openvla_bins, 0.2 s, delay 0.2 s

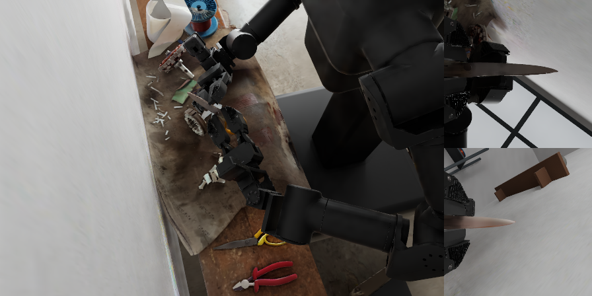R -37 -112 912, -11 58 -80, -79 44 43, 16. L -4 -83 936, -41 -81 42, 74 -56 -36, 20. Camera 1043, 0 -42 -91

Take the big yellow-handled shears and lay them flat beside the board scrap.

129 128 129 129 127 128 0 128 128 127 129 128 129 128
